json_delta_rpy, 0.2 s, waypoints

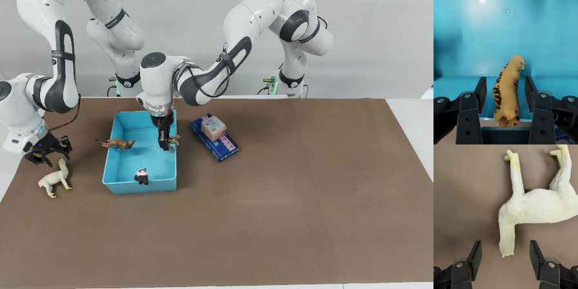R 518 -570 55, -1 0 -100, 48 -88 -1, 59. L 473 -176 94, 9 -2 -100, -100 -1 -9, 47. Camera 1044 -27 873, -59 4 -81, 3 100 3

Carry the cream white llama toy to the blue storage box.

{"right": {"position": {"x": 3.6, "y": -3.7, "z": -32.6}, "rotation": {"roll": -0.3, "pitch": -0.5, "yaw": 0.6}, "grip": 0.66}, "left": {"position": {"x": -3.5, "y": 3.7, "z": 30.6}, "rotation": {"roll": 0.0, "pitch": 0.1, "yaw": -0.3}}}
